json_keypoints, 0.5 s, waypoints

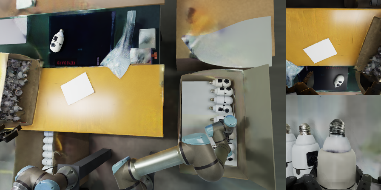R 278 -823 -362, -42 -9 -90, 91 1 -42, 69. L 377 307 409, 46 0 -89, -1 100 0, 88. Camera 487 -483 1192, 6 19 -98, 2 -98 -19
{"right": {"points": [328.1, -811.9, -253.7, 237.5, -823.9, -343.2, 318.1, -822.6, -380.8]}, "left": {"points": [322.2, 307.2, 515.5, 377.0, 360.8, 408.7, 377.8, 253.3, 409.2]}}

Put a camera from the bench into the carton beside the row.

{"right": {"points": [325.5, -812.5, -261.8, 253.0, -824.1, -359.8, 297.2, -823.5, -380.4]}, "left": {"points": [322.2, 307.2, 515.5, 377.0, 360.9, 408.7, 377.8, 253.3, 409.2]}}
